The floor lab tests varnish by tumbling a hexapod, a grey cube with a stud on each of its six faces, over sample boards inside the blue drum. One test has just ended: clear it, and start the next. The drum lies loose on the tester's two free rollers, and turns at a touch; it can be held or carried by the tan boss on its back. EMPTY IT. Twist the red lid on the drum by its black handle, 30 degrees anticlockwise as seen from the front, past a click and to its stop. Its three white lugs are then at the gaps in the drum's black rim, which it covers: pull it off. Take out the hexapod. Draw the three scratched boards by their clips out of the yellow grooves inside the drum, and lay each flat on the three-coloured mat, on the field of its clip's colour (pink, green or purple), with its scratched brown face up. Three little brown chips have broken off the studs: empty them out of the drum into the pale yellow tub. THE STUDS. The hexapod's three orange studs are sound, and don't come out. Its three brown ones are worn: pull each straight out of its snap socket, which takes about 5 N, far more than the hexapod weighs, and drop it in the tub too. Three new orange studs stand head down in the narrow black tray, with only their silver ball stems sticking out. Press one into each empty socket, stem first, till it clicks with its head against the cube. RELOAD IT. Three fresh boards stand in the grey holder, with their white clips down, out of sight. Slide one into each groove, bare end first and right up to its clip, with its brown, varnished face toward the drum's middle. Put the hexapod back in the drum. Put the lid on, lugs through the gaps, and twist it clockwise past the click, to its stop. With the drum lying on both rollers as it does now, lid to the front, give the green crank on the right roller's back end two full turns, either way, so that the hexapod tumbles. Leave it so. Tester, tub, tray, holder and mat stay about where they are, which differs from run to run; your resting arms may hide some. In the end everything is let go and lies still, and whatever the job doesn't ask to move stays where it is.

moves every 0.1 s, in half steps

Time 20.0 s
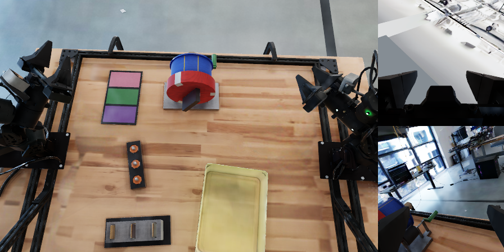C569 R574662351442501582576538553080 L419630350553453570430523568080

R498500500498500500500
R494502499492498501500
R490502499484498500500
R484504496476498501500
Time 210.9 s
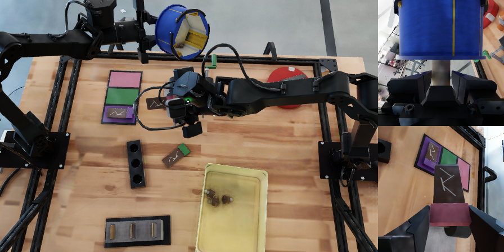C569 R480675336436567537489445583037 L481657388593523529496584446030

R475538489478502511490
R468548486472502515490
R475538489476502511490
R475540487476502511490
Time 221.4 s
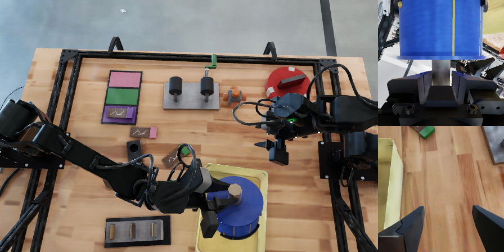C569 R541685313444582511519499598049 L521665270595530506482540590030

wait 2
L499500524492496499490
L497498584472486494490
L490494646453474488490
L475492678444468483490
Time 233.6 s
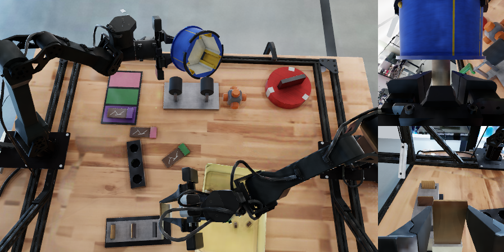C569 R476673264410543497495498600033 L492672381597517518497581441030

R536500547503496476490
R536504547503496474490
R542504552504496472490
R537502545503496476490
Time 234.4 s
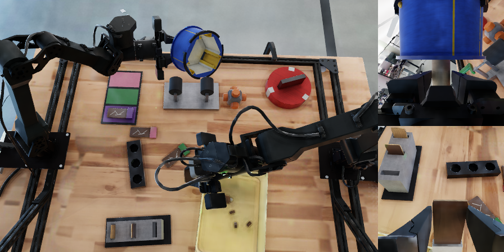C569 R492675284432573496491497600033 L492672381597517518497581441030

R538516551503496474490
R536518549503496476490
R536522547503496476490
R538524547503496474490
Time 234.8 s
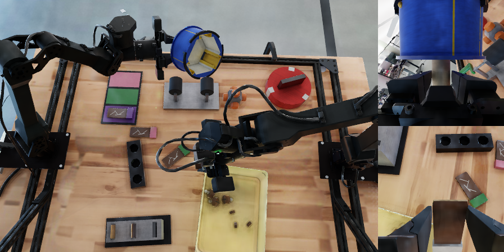C569 R500679294446584496488497599033 L492672381597517518497581441030

R538526549503496474490
R536532547503496474490
R536534547503498474490
R538536549505498474490
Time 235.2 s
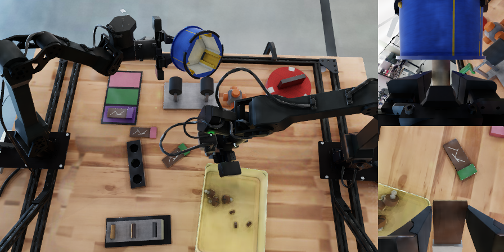C569 R508686303463593497486498599033 L492672381597517518497581441030

R538536549505496474490
R538538549503496474490
R538538549503498474490
R522522531502498484490
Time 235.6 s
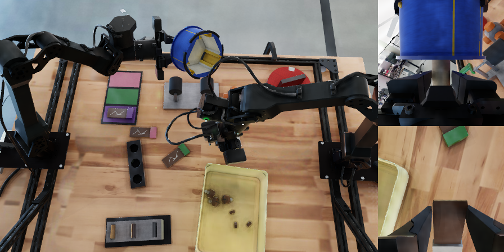C569 R516693313480598498483499599033 L492672381597517518497581441030

R520524531502498484490
R527536538503498480490
R529536538502498482490
R523538529502498484490
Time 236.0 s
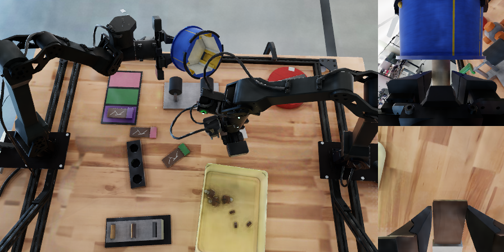C569 R521699319491600499482500598033 L492672381597517518497581441030

R519546529502498486490
R514552520501498490490
R505548509
R500528500
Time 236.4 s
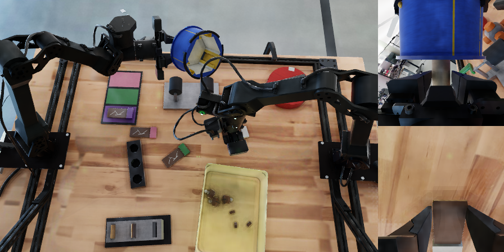C569 R524708322497600499480500598033 L492672381597517518497581441030

R500508500
R498498500500500500521
R498498500500500500521
R498498500500500500519
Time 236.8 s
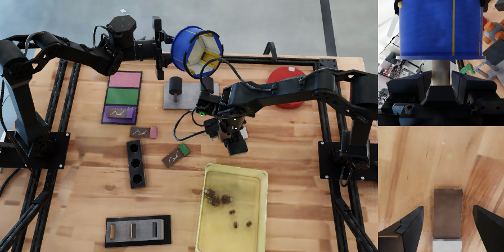C569 R524708322497600499480500598051 L492672381597517518497581441030

hold
hold
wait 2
R510494503498500516500
R523488507496500530500
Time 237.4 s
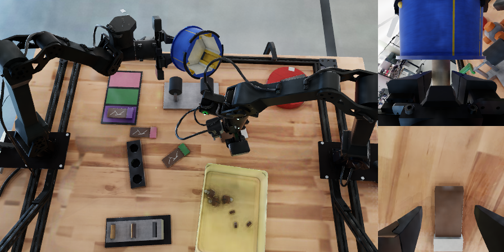C569 R525708322491600499481500598053 L492672381597517518497581441030

R531488508493500535500
R530490506493498535500
R531494506493498535500
R531494506493498535500
